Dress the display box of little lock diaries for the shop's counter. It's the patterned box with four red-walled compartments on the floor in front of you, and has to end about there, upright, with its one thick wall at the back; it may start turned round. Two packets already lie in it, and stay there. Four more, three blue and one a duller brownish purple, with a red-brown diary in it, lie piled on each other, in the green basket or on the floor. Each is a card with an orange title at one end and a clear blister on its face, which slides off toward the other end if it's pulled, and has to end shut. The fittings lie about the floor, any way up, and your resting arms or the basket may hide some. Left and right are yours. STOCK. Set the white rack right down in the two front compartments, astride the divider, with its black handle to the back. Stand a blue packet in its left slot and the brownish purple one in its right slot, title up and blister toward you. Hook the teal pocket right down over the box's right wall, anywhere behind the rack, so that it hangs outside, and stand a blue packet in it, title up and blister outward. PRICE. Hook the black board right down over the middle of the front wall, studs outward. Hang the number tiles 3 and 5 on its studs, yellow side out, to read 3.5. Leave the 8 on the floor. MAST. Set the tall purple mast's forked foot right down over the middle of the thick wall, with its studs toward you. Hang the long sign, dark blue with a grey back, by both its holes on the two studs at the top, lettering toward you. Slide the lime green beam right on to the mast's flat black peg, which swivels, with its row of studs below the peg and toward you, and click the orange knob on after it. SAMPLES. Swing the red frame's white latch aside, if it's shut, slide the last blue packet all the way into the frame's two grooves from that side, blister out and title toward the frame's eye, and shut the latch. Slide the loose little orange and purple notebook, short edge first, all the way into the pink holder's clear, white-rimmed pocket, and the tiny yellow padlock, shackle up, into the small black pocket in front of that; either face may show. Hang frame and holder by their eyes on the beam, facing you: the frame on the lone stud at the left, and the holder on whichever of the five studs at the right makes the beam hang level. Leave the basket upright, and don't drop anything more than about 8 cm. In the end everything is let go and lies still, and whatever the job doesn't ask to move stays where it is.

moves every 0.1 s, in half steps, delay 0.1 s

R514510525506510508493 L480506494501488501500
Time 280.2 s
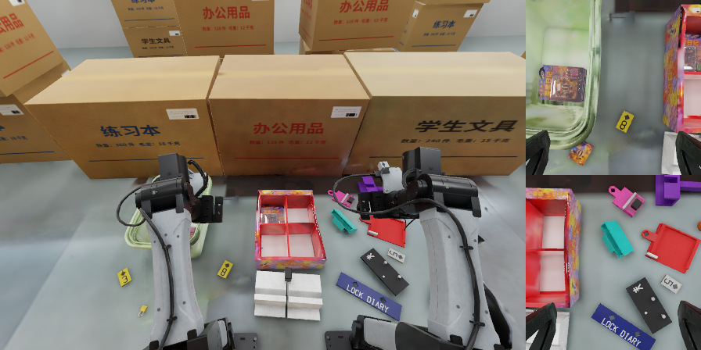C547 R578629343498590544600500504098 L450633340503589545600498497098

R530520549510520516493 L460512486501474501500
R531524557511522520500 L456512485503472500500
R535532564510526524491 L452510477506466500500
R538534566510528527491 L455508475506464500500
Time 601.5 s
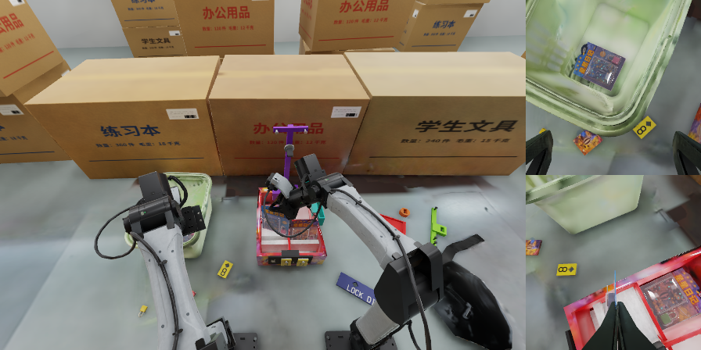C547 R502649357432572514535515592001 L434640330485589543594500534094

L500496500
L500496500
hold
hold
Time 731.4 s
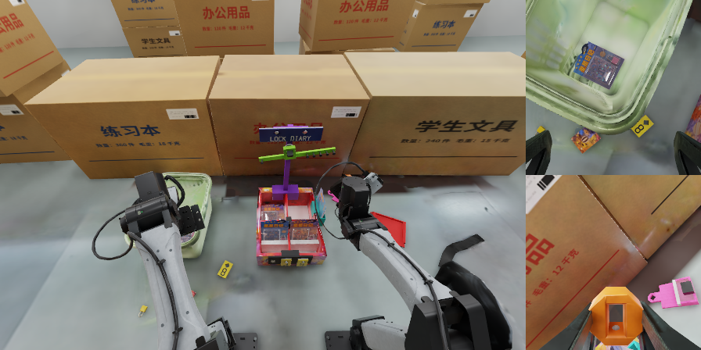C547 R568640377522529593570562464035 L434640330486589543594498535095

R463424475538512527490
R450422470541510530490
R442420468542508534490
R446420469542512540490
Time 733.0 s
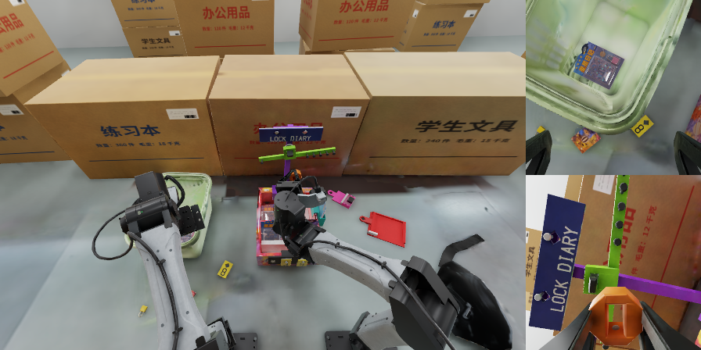C547 R523628370521501598524597494035 L434640330486589543594498535095

R494460506516518530490
R496464504514514525490
R506468506511512520490
R513468507510510516490
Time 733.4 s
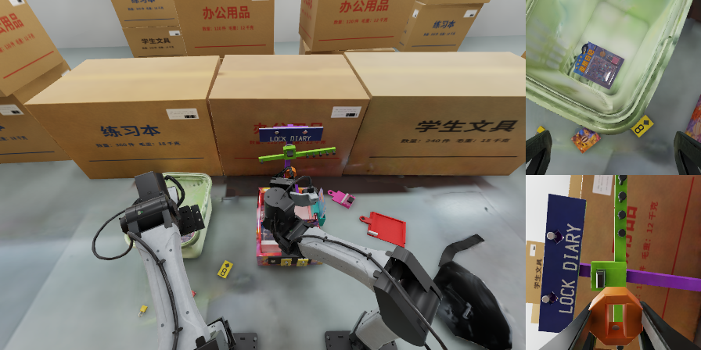C547 R520627372525500597516599496035 L434640330486589543594498535095

R516466510510508513490
R516466513510508513490
R516468516509508511490
R518470516507508510490
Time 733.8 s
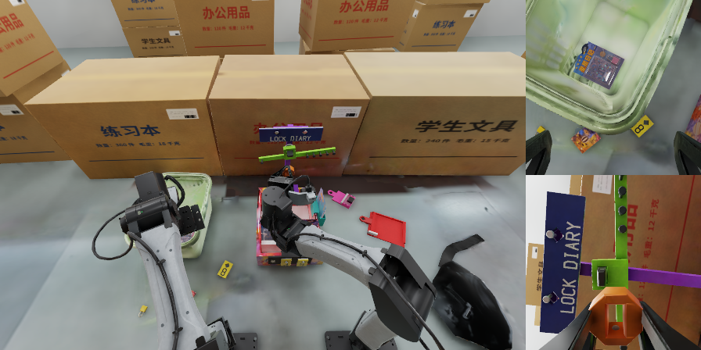C547 R519627374526499597515599497035 L434640330486589543594498535095

R521470510507506510490
R518470504507506510490
R516470501507506510490
R516472501506506508490
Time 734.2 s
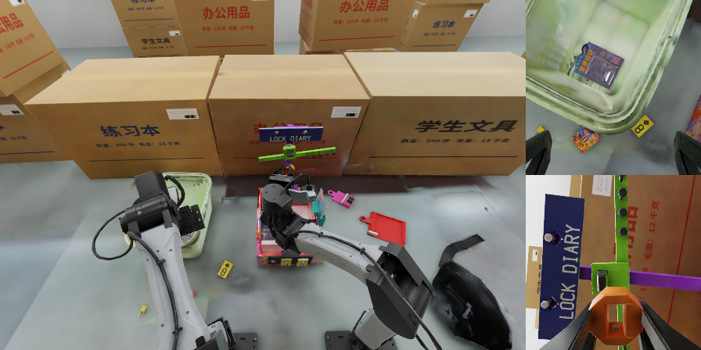C547 R520627375527499596514599497035 L434640330486589543594498535095

R516472501506504508490
R514476500506504506490
R511484500503504503490
R508486497
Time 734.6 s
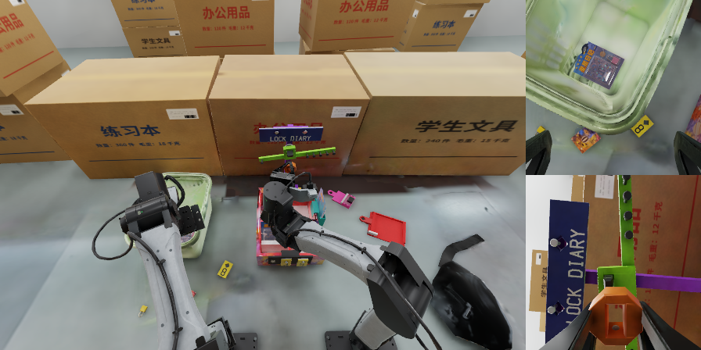C547 R521625375528498596511599499035 L434640330486589543594498535095

R506488497
R506492497
R506494497
R504494496
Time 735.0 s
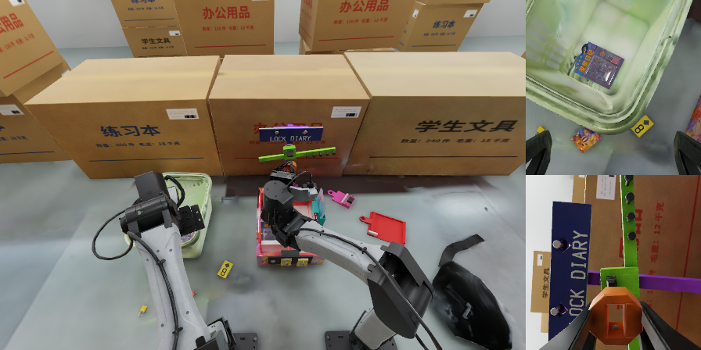C547 R521624375528498596511599499035 L434640330486589543594498535095

R504494496
R503494497
hold
hold
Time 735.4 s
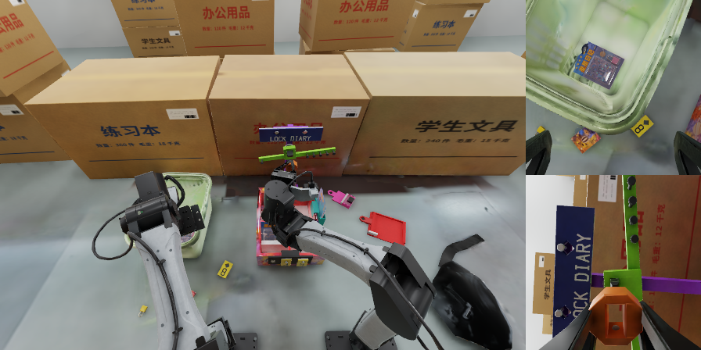C547 R522623375529497596510600500035 L434640330486589543594498535095

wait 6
R499502513499496496490
R499502521499494493490
R497502525499492493490
R493504527499492493490
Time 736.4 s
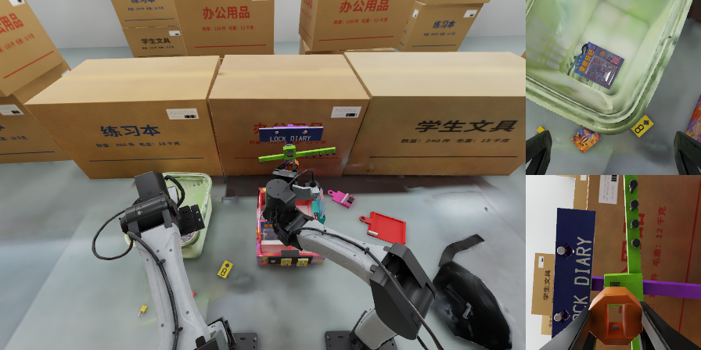C547 R523622377529497596512599500035 L434640330486589543594498535095

R487506527499492493490
R484510527499492493490
R484514530497494494490
R484518530499494496490
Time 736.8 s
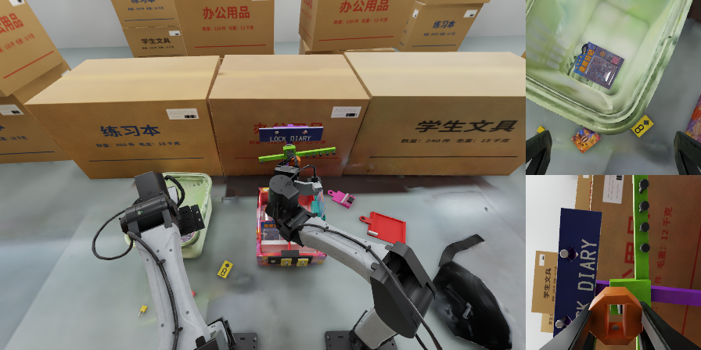C547 R524621379528496596513599500035 L434640330486589543594498535095

R486516525
R484518518
R484514513
R484512513
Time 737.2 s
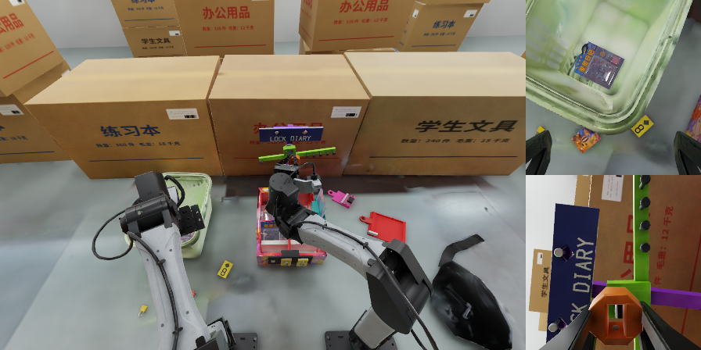C547 R524622381527496596514599500035 L434640330486589543594498535095

R486512511
R486514511
R487514510
R493508507
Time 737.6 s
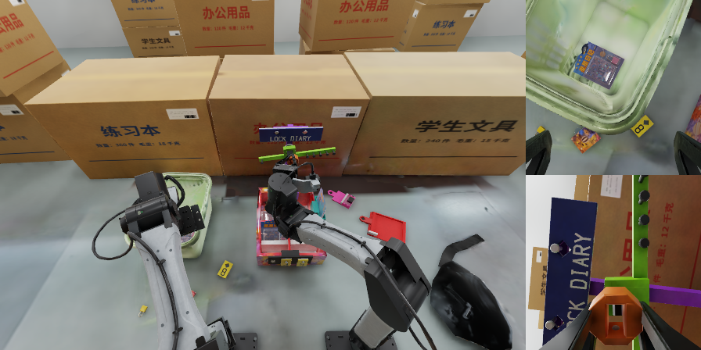C547 R522623382526497597515599499035 L434640330486589543594498535095

hold
R500496500
hold
hold
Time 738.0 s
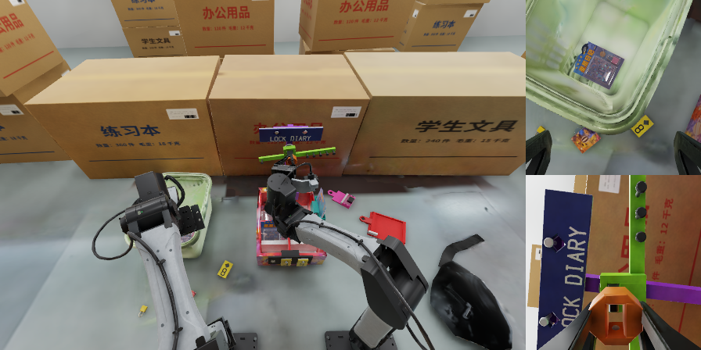C547 R522624382525496597515599500035 L434640330486589543594498535095

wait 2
R500498503
R501496507
R501496510
R500502511
R497506514
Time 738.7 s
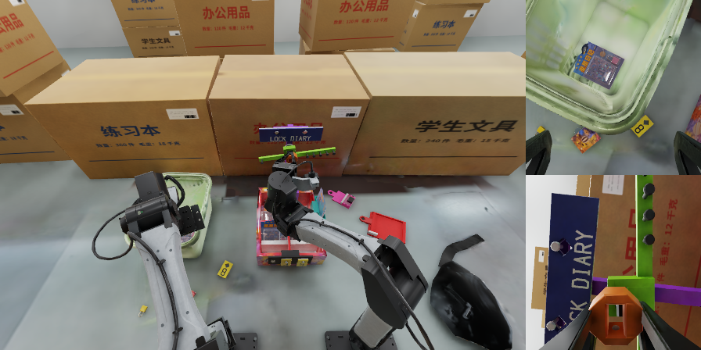C547 R522621383526495596513599501035 L434640330486589543594498535095

R496510513
R497510514
R497512514
R497512511
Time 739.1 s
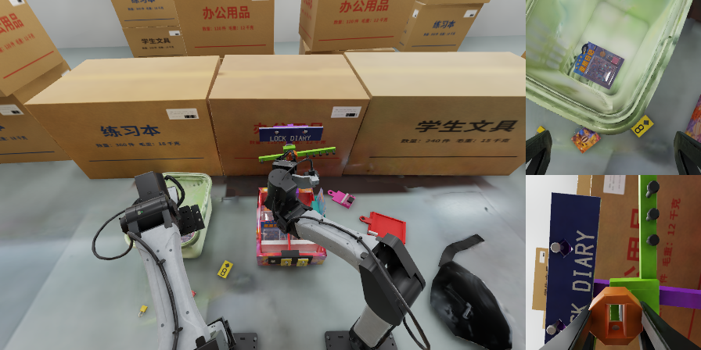C547 R522621385526495596513599502035 L434640330486589543594498535095

R496512507494500497490
R497514503494500497490
R497512503494500497490
R497514503
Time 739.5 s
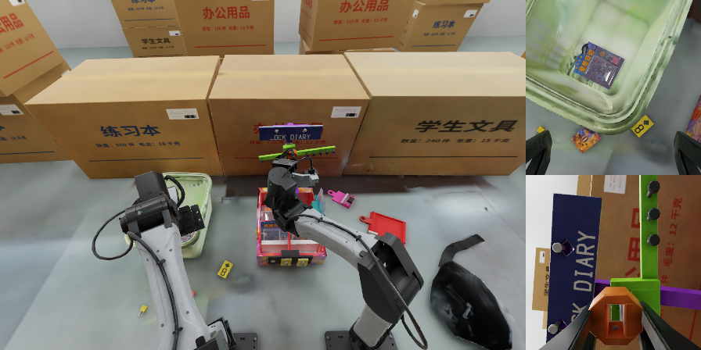C547 R522621386526495596513599502035 L434640330486589543594498535095

R499514501
R499514501
R499510501
R499508501
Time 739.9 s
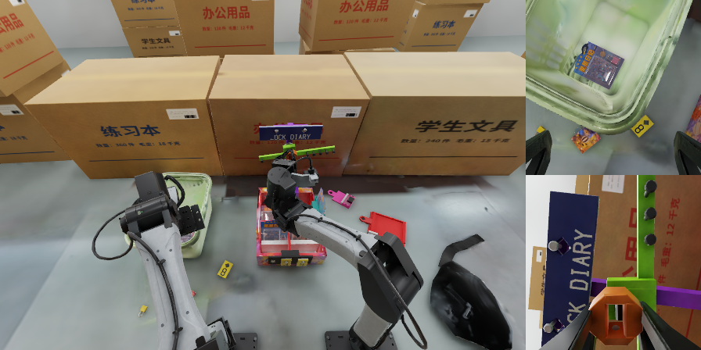C547 R522622386526496597515599500035 L434640330486589543594498535095

R500504500
hold
hold
hold
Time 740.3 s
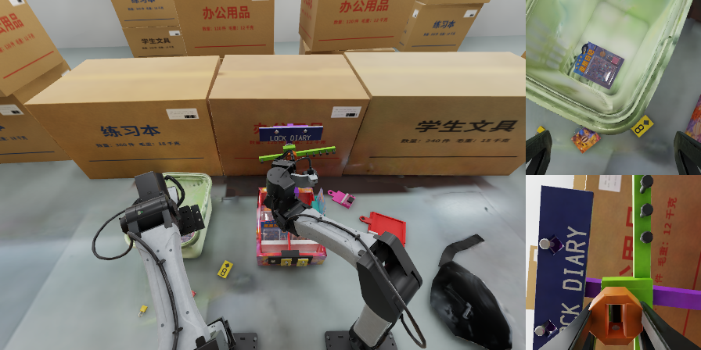C547 R522623386526497597515599499035 L434640330486589543594498535095

R499500504499498499490
R497502508496498499490
R496504513493498499490
R497500517
R496498518
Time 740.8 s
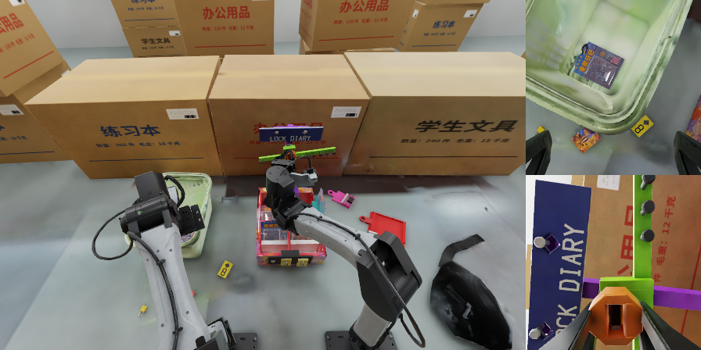C547 R522623388525499597515599497035 L434640330486589543594498535095

R497496514
R499498516
R497500517
R499500516
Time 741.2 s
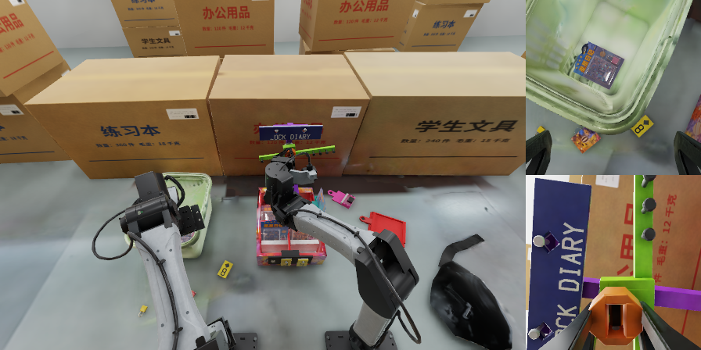C547 R521623390525500597515599496035 L434640330486589543594498535095

R497500517
R499500518
R497500517
R499500516
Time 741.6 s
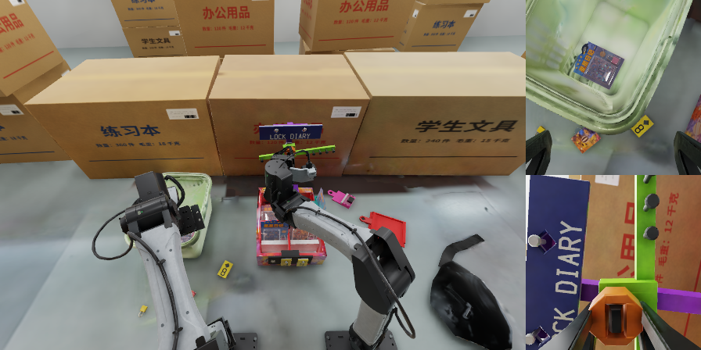C547 R521623392525500597515599496035 L434640330486589543594498535095

R500500517
R499500516
R500500500
R500500500500500500490
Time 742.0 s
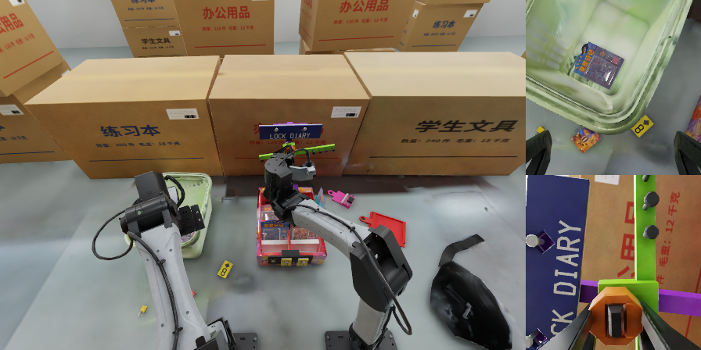C547 R521623393526500597515599496035 L434640330486589543594498535095

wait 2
R499500496
R497500489
R497500489
R497500492
R501500490500502500514
R504500490500504500511
R499500473500502500508
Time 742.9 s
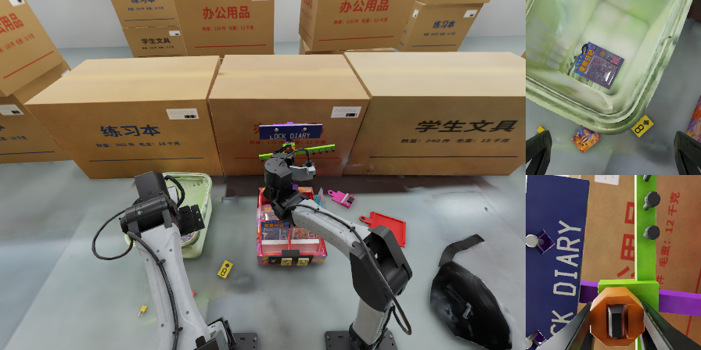C547 R521623393526500597515599496046 L434640330486589543594498535095

R491500460
R489500452
R491488458
R496486462
